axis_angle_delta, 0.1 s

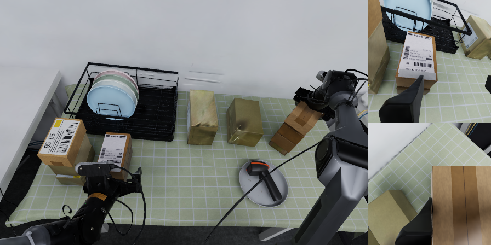R 456 -566 216, 34 -29 -89, -76 -64 -8, 82. L 282 87 161, 79 -28 -55, -16 -95 26, 99. Camera 0 4 765, 60 -16 -79, -12 -99 11

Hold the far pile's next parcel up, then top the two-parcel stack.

right position: -1.6 3.1 1.9; rotation: 0.80 -0.59 -0.09 10.1; gripper: 4.2
left position: -0.1 -3.0 1.3; rotation: -0.80 0.60 -0.05 12.4; gripper: 10.0
